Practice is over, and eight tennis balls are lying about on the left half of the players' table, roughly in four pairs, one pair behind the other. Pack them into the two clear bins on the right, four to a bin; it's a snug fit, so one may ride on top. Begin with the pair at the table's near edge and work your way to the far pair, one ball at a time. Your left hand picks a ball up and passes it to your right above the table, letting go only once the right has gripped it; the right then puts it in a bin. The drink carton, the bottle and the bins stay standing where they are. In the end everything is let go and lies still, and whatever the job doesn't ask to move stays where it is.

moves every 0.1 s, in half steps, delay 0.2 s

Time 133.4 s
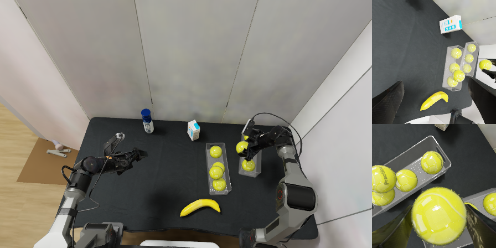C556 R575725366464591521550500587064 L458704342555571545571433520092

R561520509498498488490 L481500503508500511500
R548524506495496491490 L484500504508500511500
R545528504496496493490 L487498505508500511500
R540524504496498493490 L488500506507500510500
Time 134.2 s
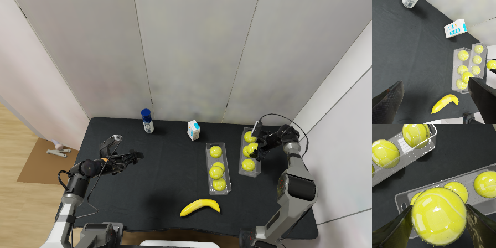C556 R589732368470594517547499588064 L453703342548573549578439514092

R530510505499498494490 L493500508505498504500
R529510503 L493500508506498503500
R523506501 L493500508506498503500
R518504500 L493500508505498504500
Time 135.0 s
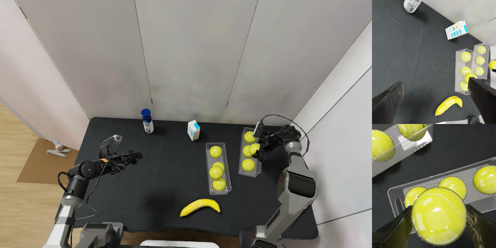C556 R592735369471595515546500589064 L452703342545573551580442512092

R512500501
R507500501 L500504500
R505500502 L500504500
hold
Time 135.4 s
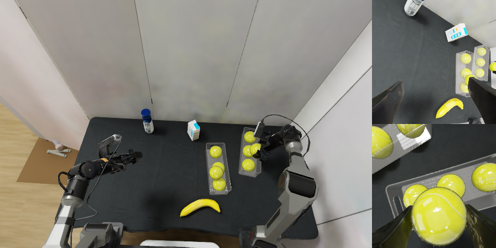C556 R594735369473595515546499589064 L452702343545573552580442512092

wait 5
R499516498
R499528498
R498536496
R496536497
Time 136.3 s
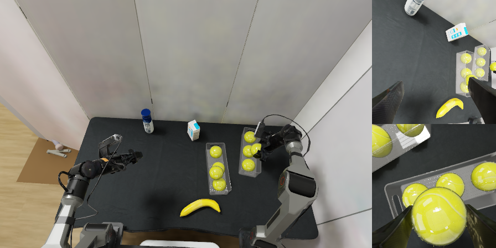C556 R594736369473595515546499589064 L452703343545573552580442512092

R496530497
R496524497
R495522498
R495522498
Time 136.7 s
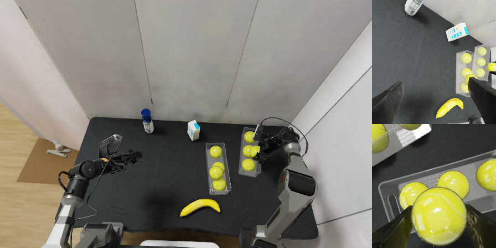C556 R594741368474595515545499589064 L452703343545573552580442512092

R495522498
R495518498
R495512498
R496508500
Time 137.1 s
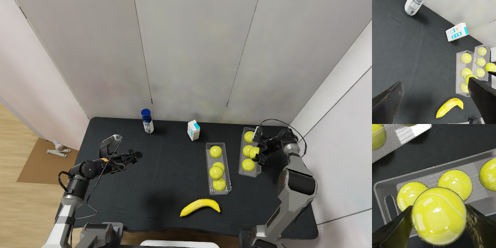C556 R594744368474595515545499589064 L452703343545573552580442512092

R496506500
R495504498
R495504498
R495504498
R496502500
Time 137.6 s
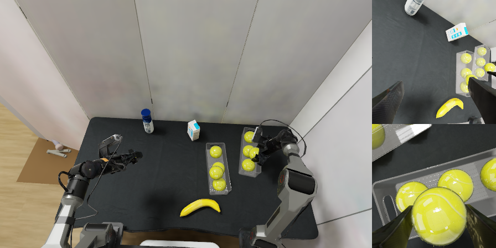C556 R594744368474595515545499589064 L452703343545573552580442512092

hold
hold
hold
hold
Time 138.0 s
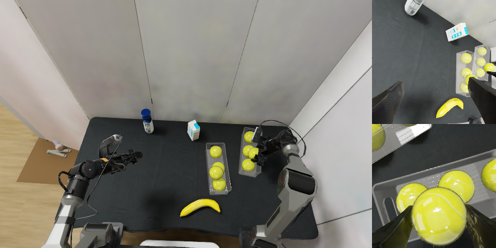C556 R594745368473595515546499589064 L452703343545573552580442512092

R500500500499500498526
R500500500499500498526
R500500500499500498517
hold
R504462498502504499500
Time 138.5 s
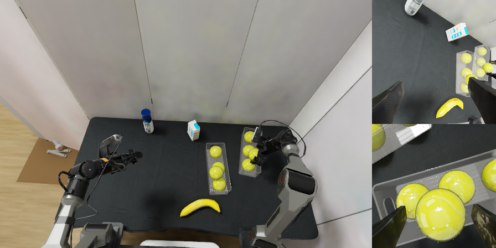C556 R594745368473595515546499589088 L452703343545573552580442512092

R507422496503506501500
R509402491512516505500
R514398484517526507500
R516412474522532511500
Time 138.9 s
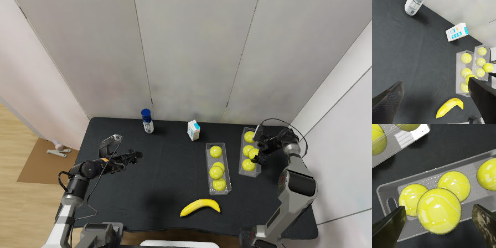C556 R594737368473595518549497587088 L452703343545573552580442512092

R514422466521536514500
R513428460521536514500
R514428459523536513500
R515428451523538513500
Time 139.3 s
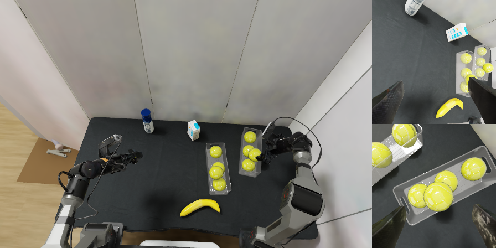C556 R597723363473590534565491576088 L452703343545573552580442512092

R515426447521538514500
R517426442519538515500
R515426438518538518500
R506450456512524514500
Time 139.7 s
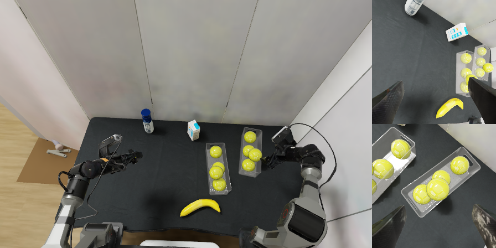C556 R600711354477583550580487559088 L452703343545573552580442512092

R497474477505512509500
R495492491
R495498496
R495498496
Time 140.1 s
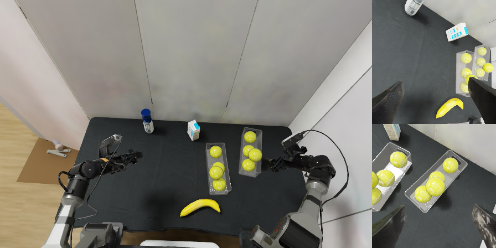C556 R601705349478580557586489549088 L452703343545573552580442512092

R497496495
R498496496
R496498497
hold
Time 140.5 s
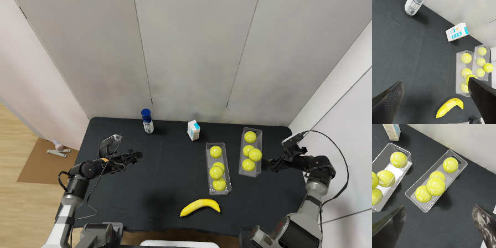C556 R601705349478579557587489549088 L452703343545573552580442512092

hold
hold
hold
hold
